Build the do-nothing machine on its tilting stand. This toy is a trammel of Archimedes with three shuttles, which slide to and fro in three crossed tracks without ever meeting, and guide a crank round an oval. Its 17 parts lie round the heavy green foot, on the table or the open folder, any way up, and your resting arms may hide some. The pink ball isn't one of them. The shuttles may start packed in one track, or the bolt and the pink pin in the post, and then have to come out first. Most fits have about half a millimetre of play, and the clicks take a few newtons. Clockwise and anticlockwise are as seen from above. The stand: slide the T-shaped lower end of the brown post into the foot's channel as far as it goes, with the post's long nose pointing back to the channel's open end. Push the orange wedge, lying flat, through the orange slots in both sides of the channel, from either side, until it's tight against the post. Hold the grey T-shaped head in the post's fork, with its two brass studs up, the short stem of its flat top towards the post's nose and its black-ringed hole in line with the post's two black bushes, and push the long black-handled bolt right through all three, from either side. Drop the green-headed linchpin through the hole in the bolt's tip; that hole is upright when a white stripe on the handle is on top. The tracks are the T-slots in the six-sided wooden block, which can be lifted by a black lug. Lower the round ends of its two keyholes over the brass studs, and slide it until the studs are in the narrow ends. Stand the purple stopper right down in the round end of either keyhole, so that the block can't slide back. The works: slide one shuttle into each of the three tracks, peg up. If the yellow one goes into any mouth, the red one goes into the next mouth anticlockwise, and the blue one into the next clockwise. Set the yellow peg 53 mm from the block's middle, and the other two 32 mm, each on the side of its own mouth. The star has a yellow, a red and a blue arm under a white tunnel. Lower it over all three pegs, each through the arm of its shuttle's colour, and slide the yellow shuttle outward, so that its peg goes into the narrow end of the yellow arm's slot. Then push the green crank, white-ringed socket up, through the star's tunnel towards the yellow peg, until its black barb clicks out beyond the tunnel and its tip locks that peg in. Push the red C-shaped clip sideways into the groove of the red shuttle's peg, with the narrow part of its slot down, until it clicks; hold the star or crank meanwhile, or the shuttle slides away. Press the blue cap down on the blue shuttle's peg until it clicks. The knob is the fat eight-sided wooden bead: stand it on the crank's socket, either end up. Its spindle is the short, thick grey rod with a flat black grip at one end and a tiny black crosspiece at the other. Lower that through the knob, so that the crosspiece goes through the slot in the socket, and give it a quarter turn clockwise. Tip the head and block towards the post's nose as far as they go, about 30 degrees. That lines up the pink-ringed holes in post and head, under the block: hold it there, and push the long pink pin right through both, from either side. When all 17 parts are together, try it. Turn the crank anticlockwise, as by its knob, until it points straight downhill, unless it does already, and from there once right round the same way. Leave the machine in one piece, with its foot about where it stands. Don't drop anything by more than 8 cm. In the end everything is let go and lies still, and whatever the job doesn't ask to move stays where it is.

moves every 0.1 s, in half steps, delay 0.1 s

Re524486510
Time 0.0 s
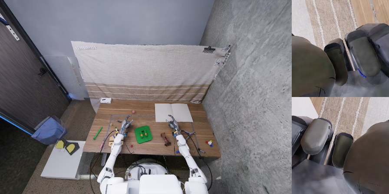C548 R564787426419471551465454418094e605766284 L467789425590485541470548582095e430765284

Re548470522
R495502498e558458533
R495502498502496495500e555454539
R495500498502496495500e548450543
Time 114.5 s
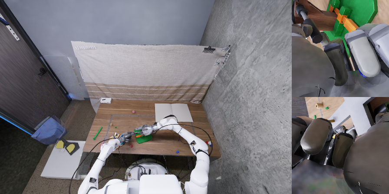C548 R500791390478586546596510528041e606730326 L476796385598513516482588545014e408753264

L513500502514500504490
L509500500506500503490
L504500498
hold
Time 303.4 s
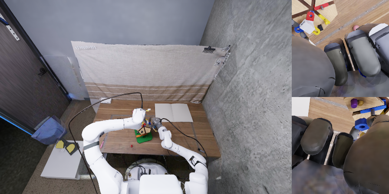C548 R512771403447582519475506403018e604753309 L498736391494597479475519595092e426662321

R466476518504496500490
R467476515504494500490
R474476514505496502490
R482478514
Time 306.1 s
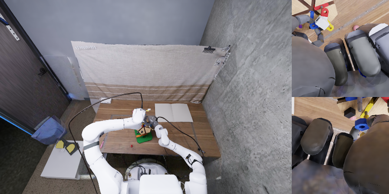C548 R503772407444581519480509402018e599754310 L498736391494597479475519595092e426662321

R502518504
R503512501
R502506499
hold
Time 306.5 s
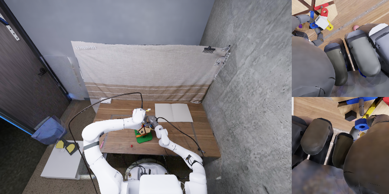C548 R503774407444580519480509402018e599755309 L498736391494597479475519595092e426662321

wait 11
R502504499
R502508499498498501490
R500510500
R505510504
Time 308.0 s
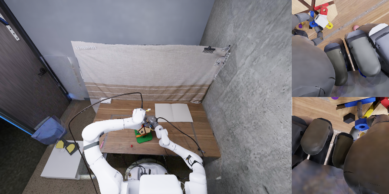C548 R503775407443580518481508402018e599755308 L498736391494597479475519595092e426662321

R504510503
R503510501
R503506501
R503504501
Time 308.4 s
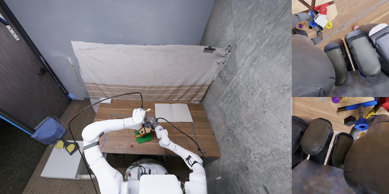C548 R503777407443580518481508402018e600756308 L498736391494597479475519595092e426662321

hold
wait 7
R499504503
R499508503
R498512501
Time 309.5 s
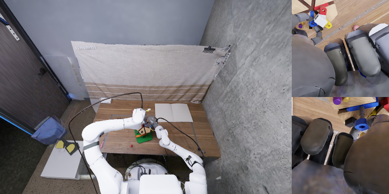C548 R504778407443580518481508402018e600756308 L498736391494597479475519595092e426662321

R497512499
R496508497
R496502497
hold
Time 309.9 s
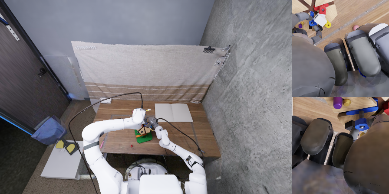C548 R504779407443581518480508402018e600756307 L498736391494597479475519595092e426662321

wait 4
R499506498
R500512500
R500512500
R499514498
R499514498
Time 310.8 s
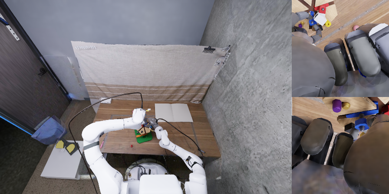C548 R504781407443580518480508402018e599757306 L498736391494597479475519595092e426662321

R499512498
R499506498
hold
hold
